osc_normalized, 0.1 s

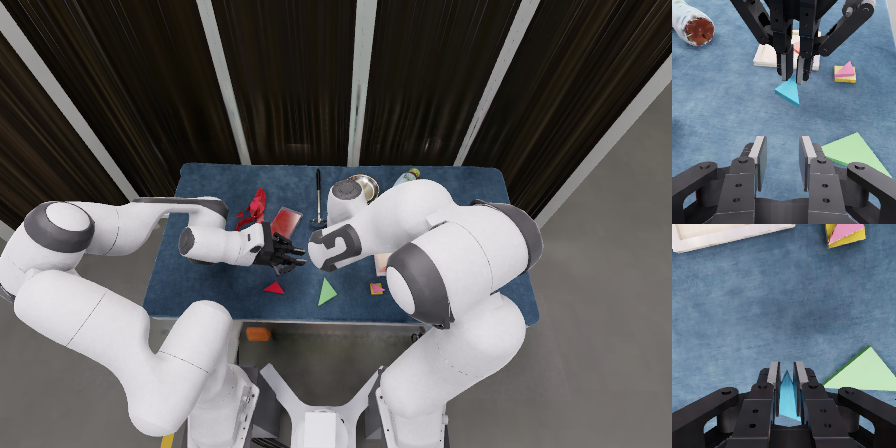R 367 -62 92, 0 1 -100, -99 13 0, 10. L 353 63 109, 17 -80 -57, -98 -21 -1, 24. Camera -169 -37 1127, 53 -1 -85, 1 -100 1

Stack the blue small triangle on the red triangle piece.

[-0.018, 0.055, 0.006, -0.005, 0.004, -0.099, 1.00, 0.000, 0.000, 0.000, 0.000, 0.000, 0.000, 0.44]
